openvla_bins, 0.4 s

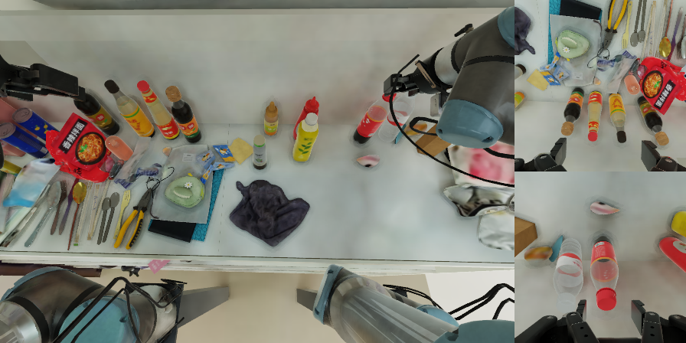R 365 -206 608, 2 -6 100, -100 0 2, 58. L -348 -133 413, 2 -6 100, -100 0 2, 88. Camera 732, -2 -42 -91

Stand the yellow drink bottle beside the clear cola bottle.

104 132 130 127 128 128 167 128 128 128 128 128 128 255
